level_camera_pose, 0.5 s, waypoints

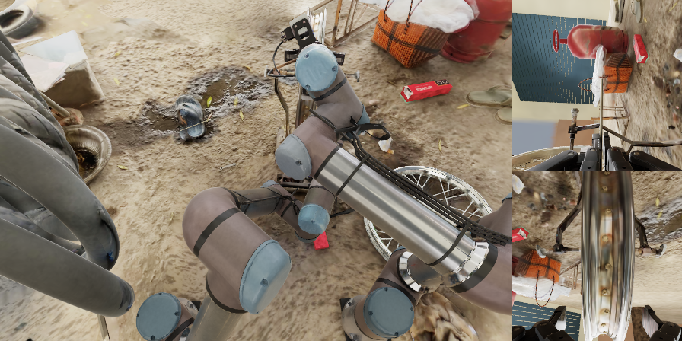R 157 532 708, 15 52 84, -99 4 16, 87. L 260 754 588, 37 5 93, 2 100 -6, 5. Camera 1092, 0 85 53, 100 0 0
R539633427515552584401504516087 L565688397537505593502600494005

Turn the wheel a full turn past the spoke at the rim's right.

R540676404515569570401504517087 L565688397537504593502600494000
